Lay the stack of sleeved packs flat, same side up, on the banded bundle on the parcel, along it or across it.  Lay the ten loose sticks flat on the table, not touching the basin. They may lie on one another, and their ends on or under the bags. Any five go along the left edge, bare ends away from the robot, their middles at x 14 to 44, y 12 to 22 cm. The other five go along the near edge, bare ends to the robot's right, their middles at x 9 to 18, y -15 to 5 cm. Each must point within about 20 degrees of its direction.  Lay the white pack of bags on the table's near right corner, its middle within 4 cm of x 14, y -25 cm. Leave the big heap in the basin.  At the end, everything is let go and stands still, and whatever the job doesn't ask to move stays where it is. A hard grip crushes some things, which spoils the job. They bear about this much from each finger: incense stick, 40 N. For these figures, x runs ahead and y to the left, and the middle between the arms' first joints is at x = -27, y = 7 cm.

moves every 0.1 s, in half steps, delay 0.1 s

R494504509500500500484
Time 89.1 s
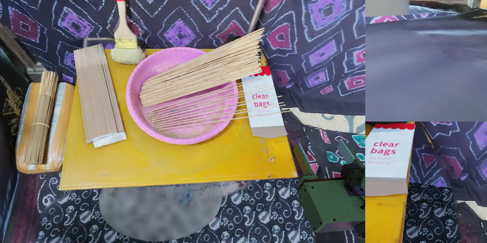C567 R573615289494535594600496508085e595615143 L377549293492562578505578438086e430445200

R488512515498500501484
R485512517498500501494
R486510516
R486512516497500499482
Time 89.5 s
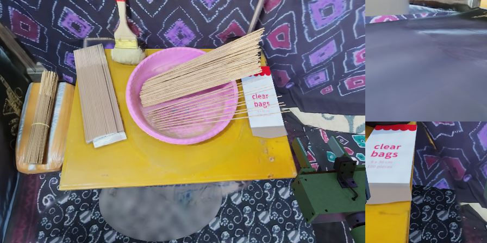C567 R570617293494534594600498507070e592617147 L377549293492562578505578438086e430445200

R485512517497500499482
R486512519500500500494
R488512518
R486510516497500499482
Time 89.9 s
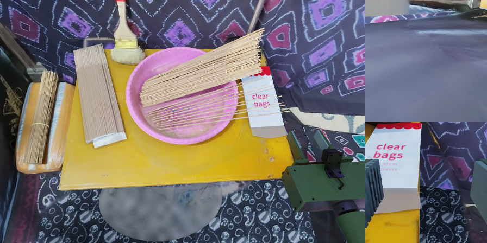C567 R567619297494535594600498507054e588620152 L377549293492562578505578438086e430445200

R486512516497500499482
R486512516498500501494
R488512515
R486512516500500500482
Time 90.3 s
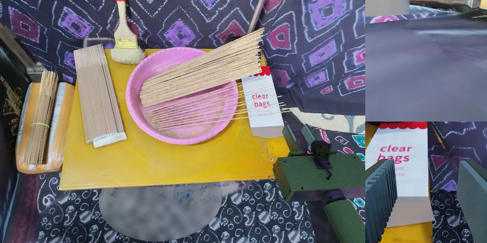C567 R564621302494536593600499506037e584623156 L377549293492562578505578438086e430445200

R485512517497500499483
R488512518497500499494
R489512516
R493508507
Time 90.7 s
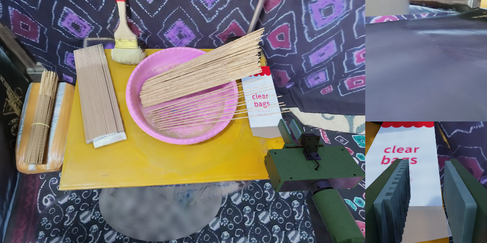C567 R561624306494536593600500506020e581624160 L377549293492562578505578438086e430445200

R494506506500500500488
R492510510498500501488
R492510510
R493508507
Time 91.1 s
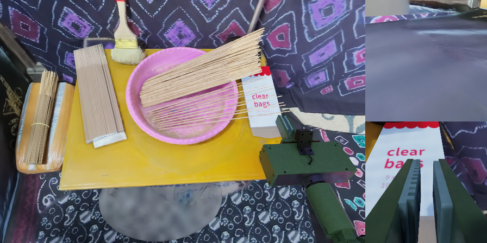C567 R559625309494536593600501506007e578625163 L377549293492562578505578438086e430445200

R493508507
R493508507
R496506505
R498506504
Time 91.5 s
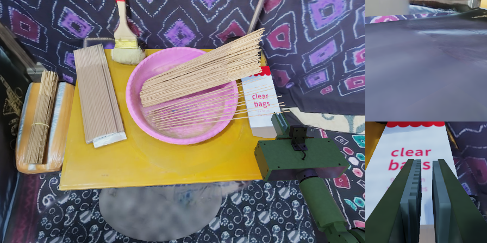C567 R558626311494537593600501506007e577626165 L377549293492562578505578438086e430445200

R497506502
R497506502
R498506504
R497506502
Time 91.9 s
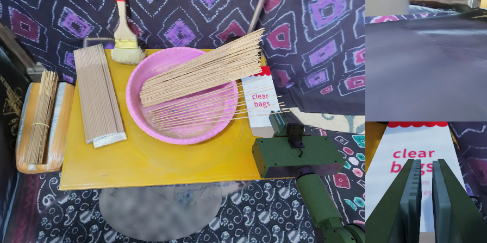C567 R557627312494537593600501506007e576626166 L377549293492562578505578438086e430445200

R497506502
R498506504
R496506505
R495506503
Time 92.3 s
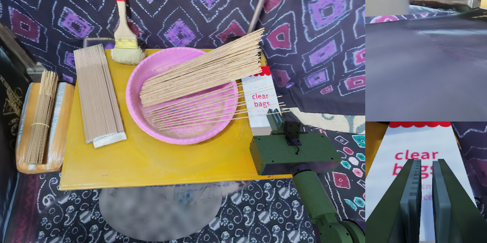C567 R556627314494537593600501506007e574627168 L377549293492562578505578438086e430445200

R497506502
R497506502
R498506501
R502506499
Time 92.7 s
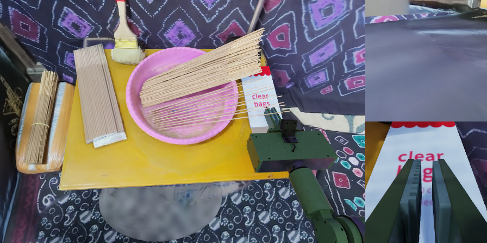C567 R555628315494537593600501506007e573627169 L377549293492562578505578438086e430445200

R502504496
R501502494
R501504497
R502504496
R501504494
R502504496
R502504496
R502504496
R502504496
R501504494
R501502497
hold
R501504497
R500510496
R500510496
R502508496
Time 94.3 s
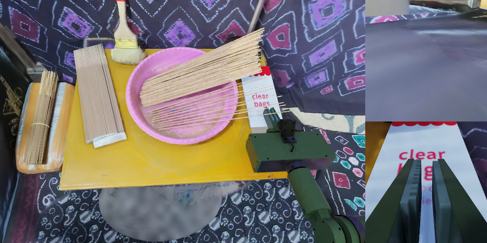C567 R554629315494537593600501506007e573627169 L377549293492562578505578438086e430445200

R502508496
R500508496
R500510496
R501508497
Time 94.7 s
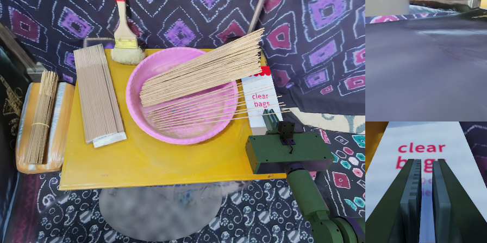C567 R554630315494536593600501506007e574627168 L377549293492562578505578438086e430445200

R501506497
R500500500
R500500500
R501502497
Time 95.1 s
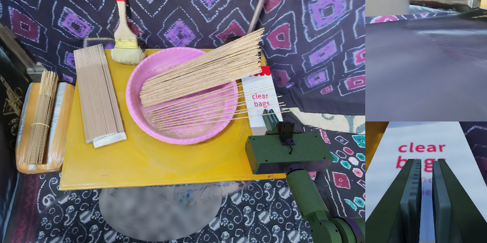C567 R554630315494536593600501506007e574627168 L377549293492562578505578438086e430445200

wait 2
R511504498
R521504499
R526504500
R529504500
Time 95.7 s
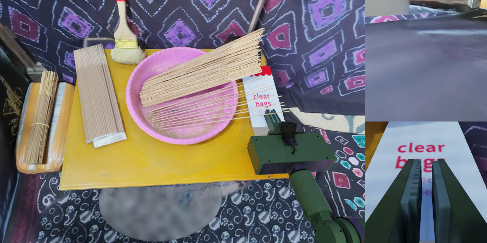C567 R557630315493536593600501507006e577626168 L377549293492562578505578438086e430445200

R521502499
R521484499503496498500
R526468500507494493500
R529476500508492490500
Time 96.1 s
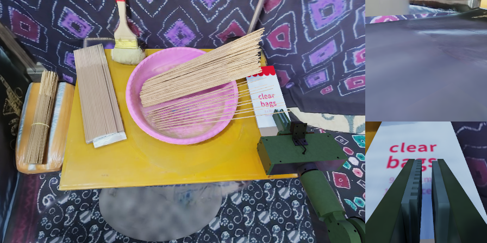C567 R563628315493534594600498509006e586625168 L377549293492562578505578438086e430445200

R524484501508490490500
R527488502508492490500
R524488501509492492500
R525490498510490489500
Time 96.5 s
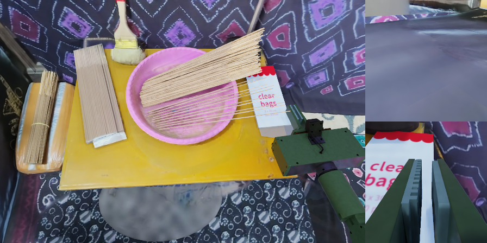C567 R568624315489528595599491514006e599622167 L377549293492562578505578438086e430445200

R528492499512488485500
R525492498513488487500
R522494498515484486500
R524494497517480482500
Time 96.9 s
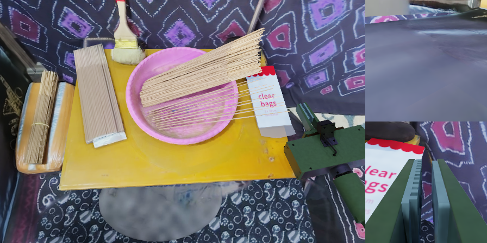C567 R573622315481519596595479523006e616615167 L377549293492562578505578438086e430445200

R526498495519480478506
R523498495519480478506
R520500494519480478506
R516500495521480477500
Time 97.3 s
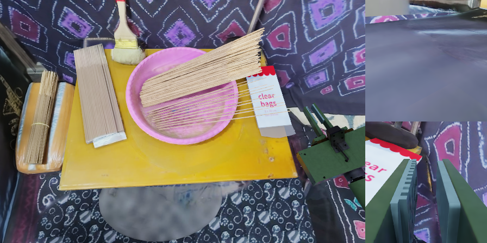C567 R577621314469509595586461532015e635603171 L377549293492562578505578438086e430445200

R513502494522480479505
R513504494520478480500
R511504495519478478505
R510504494521478477500
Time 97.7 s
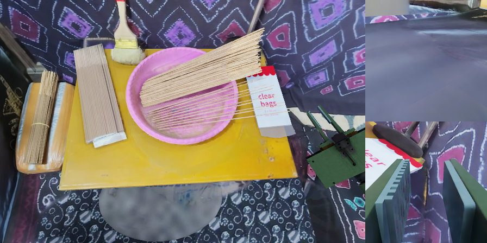C567 R579622313455501589573442537023e646594177 L377549293492562578505578438086e430445200

R508504495522480479500
R505504497520480480500
R503508498520478480505
R503508498522478479505
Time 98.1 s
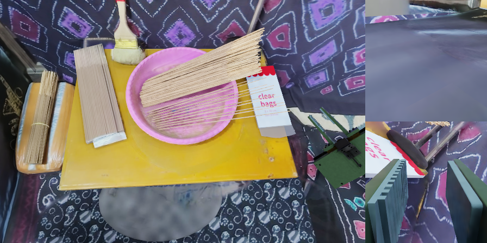C567 R580623312441495580556426537027e650590183 L377549293492562578505578438086e430445200

R501508497520480480500
R498508497520480480500
R496510498522480479500
R497512499520480480500
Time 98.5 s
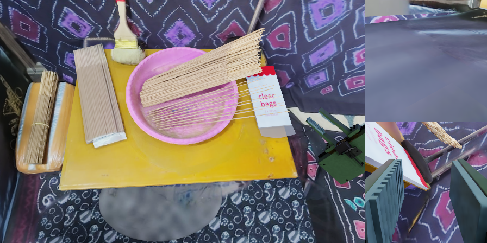C567 R580626311428494569538413531028e651589190 L377549293492562578505578438086e430445200

R494510499519480481500
R494510499517482482500
R494508499513488487500
R494506499512490490500
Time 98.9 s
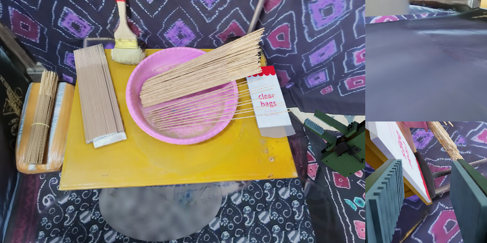C567 R579628311419495559523406524028e650590196 L377549293492562578505578438086e430445200

R494508499511488488500
R496508500511488488500
R497506499509490492500
R494506499509490492505
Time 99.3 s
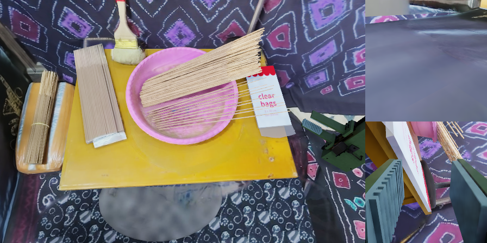C567 R578629311414497552513402518028e649591200 L377549293492562578505578438086e430445200

R494506499511488488505
R494508499511488488500
R497506499509492492500
R497506499509492492500
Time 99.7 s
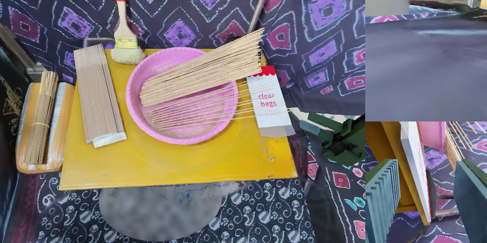C567 R577631310411501545505401510033e648591205 L377549293492562578505578438086e430445200

R496508498511488488500
R494508499513488487500
R496506500511490491500
R497502499503496498500
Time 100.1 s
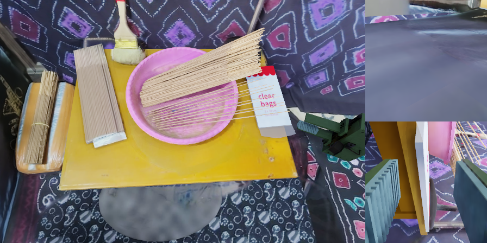C567 R576633310407505537496400502033e647591208 L377549293492562578505578438086e430445200

hold
hold
hold
R491502504
R481504507
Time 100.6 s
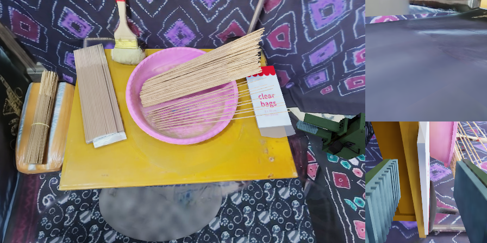C567 R576633311407504537496400502033e647592209 L377549293492562578505578438086e430445200

R478502507
R480502506
R483502506
R483502506
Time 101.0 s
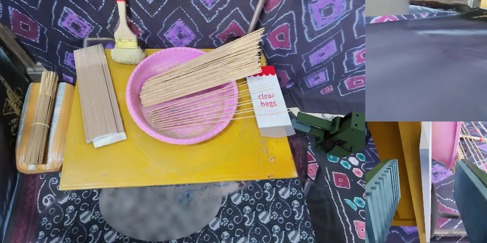C567 R572633312407504537496400502033e645593210 L377549293492562578505578438086e430445200

R484502505
R486502504
R489502505
R492502503
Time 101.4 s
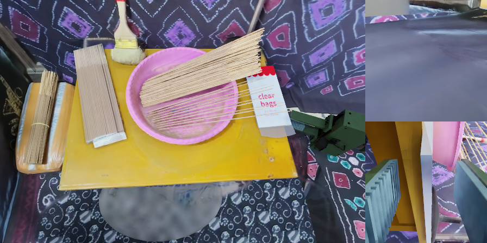C567 R569634313407504537496400502033e644594211 L377549293492562578505578438086e430445200

R496500500500500500491
R500500500499500498491
hold
hold
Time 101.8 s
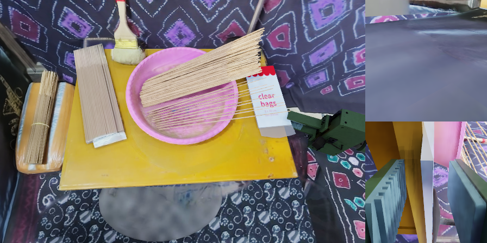C567 R568634313407505537495400502025e644594211 L377549293492562578505578438086e430445200

hold
hold
R500500500500500500475
R500500500500500500475
R500500500500500500491
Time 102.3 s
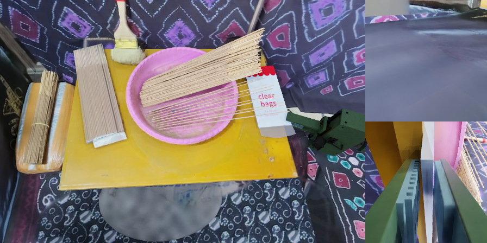C567 R568633313407505537496400502005e644594211 L377549293492562578505578438086e430445200

hold
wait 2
R500494500
R500488500
R500476500
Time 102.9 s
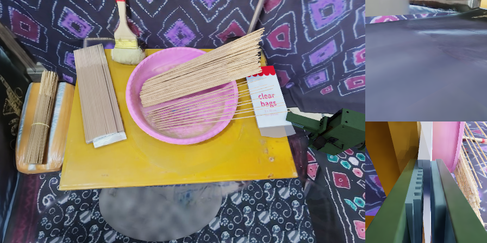C567 R568633313407505537495400502004e645593211 L377549293492562578505578438086e430445200

R500466500
R502480499
R503494501
hold
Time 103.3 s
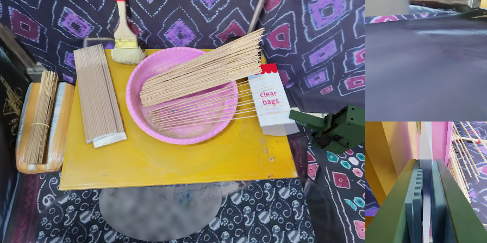C567 R568629313407506537495400503005e647591210 L377549293492562578505578438086e430445200

hold
R498500489
R495500477
R496500472
R497500473501502502496
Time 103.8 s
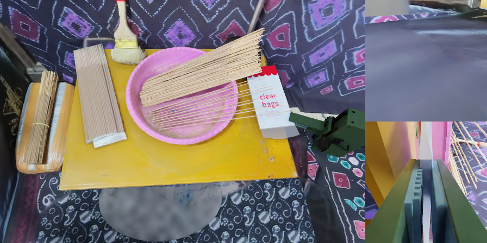C567 R567629309407506537495400503005e648591207 L377549293492562578505578438086e430445200

R497500473
R497500473
R497500473
R497500473
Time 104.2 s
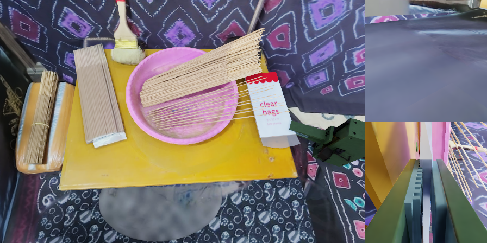C567 R566629304407505538496400502005e650590202 L377549293492562578505578438086e430445200

R497500473
R497500473501502502496
R496500472
R496500472
